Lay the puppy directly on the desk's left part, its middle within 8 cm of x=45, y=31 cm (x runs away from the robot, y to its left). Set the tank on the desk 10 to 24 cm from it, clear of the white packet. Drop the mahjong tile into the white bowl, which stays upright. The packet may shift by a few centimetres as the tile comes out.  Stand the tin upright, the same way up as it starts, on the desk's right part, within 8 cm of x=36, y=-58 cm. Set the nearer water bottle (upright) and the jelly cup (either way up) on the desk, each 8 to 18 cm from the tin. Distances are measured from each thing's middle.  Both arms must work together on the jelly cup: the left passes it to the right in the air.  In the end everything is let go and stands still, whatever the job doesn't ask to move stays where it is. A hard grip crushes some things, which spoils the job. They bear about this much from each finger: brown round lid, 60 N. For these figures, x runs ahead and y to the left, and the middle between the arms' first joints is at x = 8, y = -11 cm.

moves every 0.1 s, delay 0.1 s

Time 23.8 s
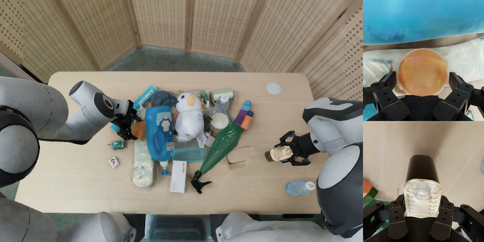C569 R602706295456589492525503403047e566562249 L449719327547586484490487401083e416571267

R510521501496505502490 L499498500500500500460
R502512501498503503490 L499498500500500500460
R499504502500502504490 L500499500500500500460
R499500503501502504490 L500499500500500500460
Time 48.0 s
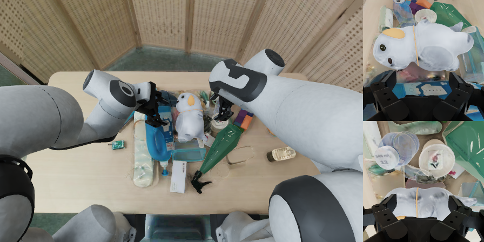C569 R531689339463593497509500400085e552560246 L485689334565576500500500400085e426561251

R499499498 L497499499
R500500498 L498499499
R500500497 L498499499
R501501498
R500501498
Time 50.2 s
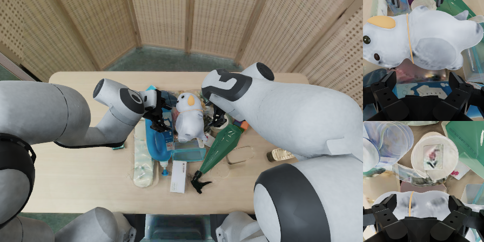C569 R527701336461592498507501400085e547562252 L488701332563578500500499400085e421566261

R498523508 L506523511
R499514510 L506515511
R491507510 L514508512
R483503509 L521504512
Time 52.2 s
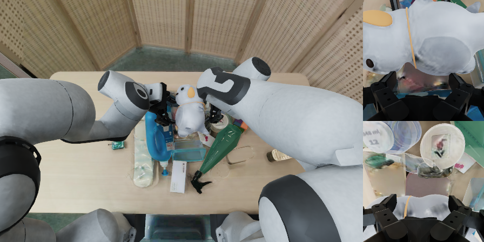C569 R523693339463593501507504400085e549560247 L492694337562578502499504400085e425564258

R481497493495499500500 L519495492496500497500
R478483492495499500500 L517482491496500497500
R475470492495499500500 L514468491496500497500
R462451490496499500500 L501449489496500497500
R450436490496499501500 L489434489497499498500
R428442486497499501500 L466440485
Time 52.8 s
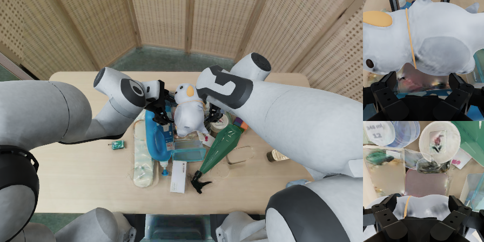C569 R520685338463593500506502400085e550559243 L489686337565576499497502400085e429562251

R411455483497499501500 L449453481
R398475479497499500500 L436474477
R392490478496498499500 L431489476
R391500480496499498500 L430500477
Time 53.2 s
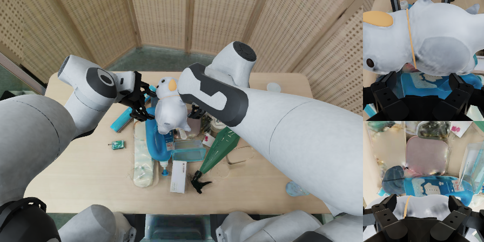C569 R498673335462592501507503400085e550557236 L467674333563578501499502400085e437558236

R391506482496499499500 L430506480497501498500
R392512485496499499500 L431510483497501498500
R392516487496500499500 L431512485497501497500
R392521488496500500500 L432517486497502496500
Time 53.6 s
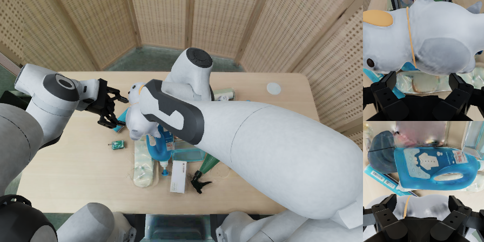C569 R471674329463593500508503400085e543559239 L440675328561579502501502400085e435557234

R393525489497501500500 L432522487497502496500
R393529490497501500500 L433526489497502495500
R393530492 L433528492497503494500
R393531493 L433529493497503494500
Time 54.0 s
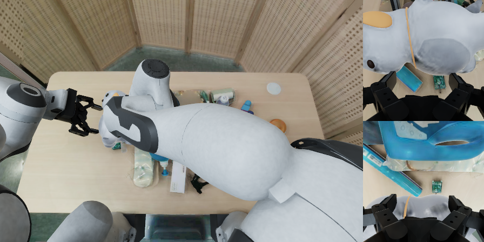C569 R446680324463593498509501400085e531564247 L415681322560580503501502400085e424558238

R393532494 L433530494497503494500
R394535495 L434533495497503493500
R395538495 L435536495498503493500
R404546496 L443544496498503493500
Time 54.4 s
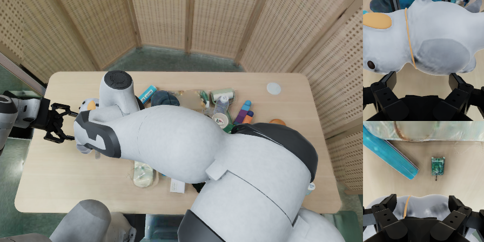C569 R420689320463593496509499400085e517573254 L389689318560580502501502400085e408562244

R412553497 L451551497498503494500
R429553500 L469551500497502494500
R443551502 L482550503498502495500
R458541504 L497541505498502495500
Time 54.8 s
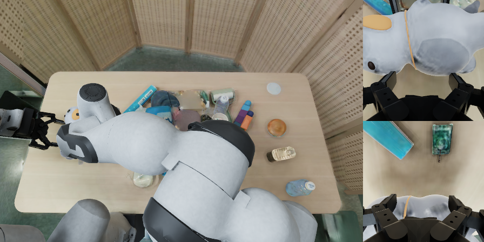C569 R403703318463593495509499400085e505584259 L372703316561579502501502400085e393570249

R468531504 L506532505498503496500
R473522503 L511525504498503496500
R475517502 L513521503498503497500
R476511501 L514516502498502497500
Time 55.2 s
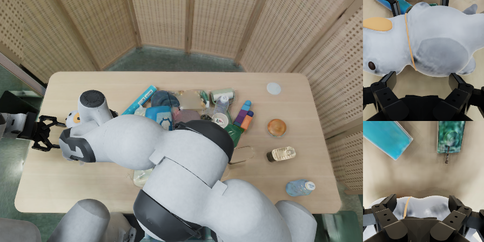C569 R401711319464593495508498400085e501591262 L370710317563578502501502400085e387575252

R477507501 L515512502498502498500
R477507501 L515511502498502498500
R477507501 L515511502498502498500
R477507501 L515511502498502498500
R477507501 L515511502498502498500
R478507501 L515511502498502497500
R478507500 L515511501498502497500
R489506501 L504510500498502497500
R501505502 L492509500498502497500
R512502503 L482506498498502497500
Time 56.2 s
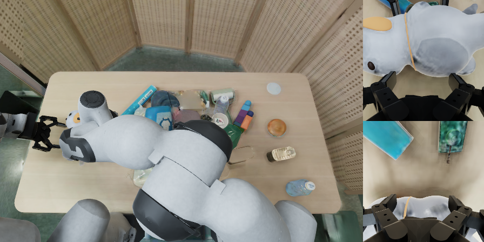C569 R400711319463593496508499400085e501591262 L369710317563578502501502400085e385576253

R525500503 L473503497498503497500
R529484502 L472488497498503498500
R528467500 L474473498499502499500
R523444498 L479451498
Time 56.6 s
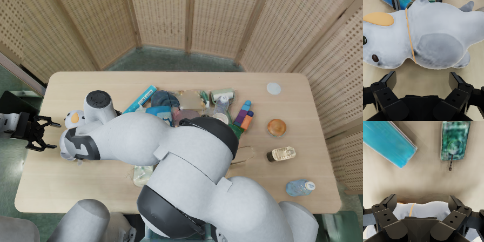C569 R406709322462593498506500400085e505587262 L363707317564577501501501400085e385576252

R520428494 L483435496
R518429492 L487431494
R519436493 L490434493
R517463495499500496500 L494458493497500501500
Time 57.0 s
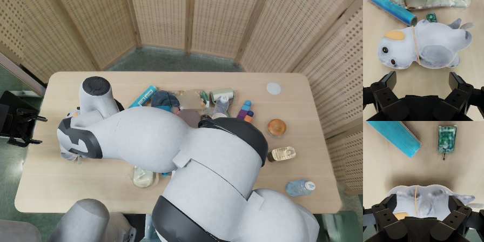C569 R408686321459591497508501400085e512577257 L358688318565576501499503400085e388572249

R515487497499501496500 L498480494496500500500
R512505499500501495500 L500498495496500499500
R509513500499501495500 L500506495496500499500
R507513501500501495500 L499508496496499499500
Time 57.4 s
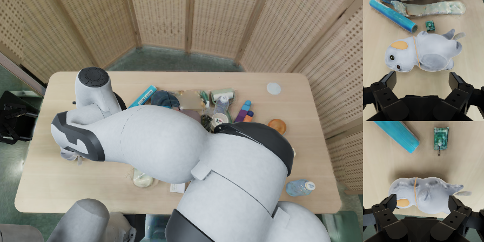C569 R411681320459591497508500400085e516573254 L358681317564577501498503400085e392569247

R505510502500501496500 L499507496496499499500
R503507503500501497500 L499506496497500499500
R501505502 L499504498
R499503501
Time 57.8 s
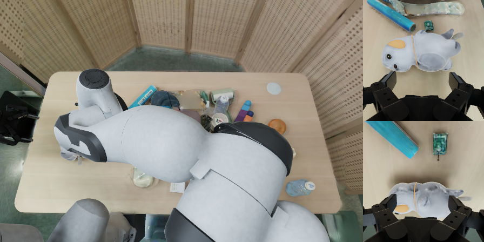C569 R412683320462592497507500400085e516573254 L358683316565576499499500400085e391570247

R498501501 L498499502
R497499500 L499497502
R496498501 L500498502
R496498501
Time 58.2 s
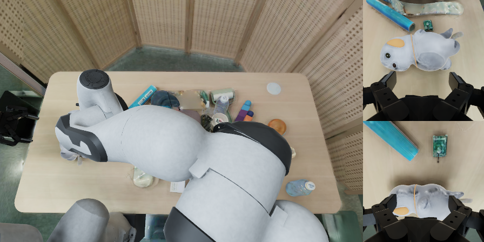C569 R413683320463593497507500400085e516573254 L357683316565576499499500400085e390570247

R497499501
R498500500
hold
hold
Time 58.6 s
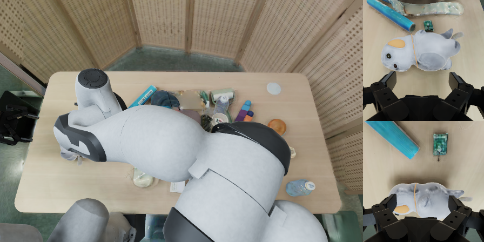C569 R412683320463593497507500400085e515574254 L357683316565576499499500400085e390570247

hold
hold
hold
hold
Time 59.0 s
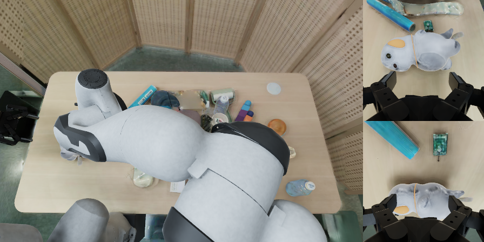C569 R412683320463593497507500400085e515574254 L357683316565576499499500400085e390570247

hold
hold
hold
hold
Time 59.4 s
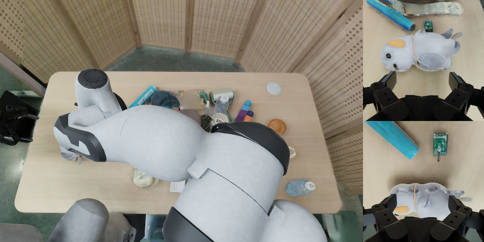C569 R412683320463593497507500400085e515574254 L357683316565576499499500400085e390570247

hold
hold
hold
hold
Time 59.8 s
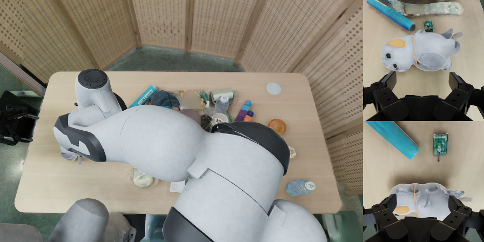C569 R412683320463593497507500400085e515574254 L357683316565576499499500400085e390570247

done
